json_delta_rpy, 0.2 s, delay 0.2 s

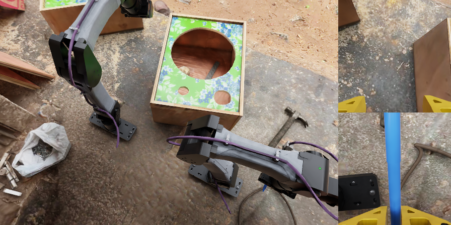R 47 -364 167, 17 -2 -99, -8 -100 1, 6. L 377 275 263, 54 5 -84, 28 -95 12, 40. Camera -166 -124 866, 35 18 -92, 46 -89 0

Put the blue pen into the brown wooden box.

{"right": {"position": {"x": 28.9, "y": 18.0, "z": 13.7}, "rotation": {"roll": -0.5, "pitch": -0.8, "yaw": 4.1}, "grip": 0.00}}
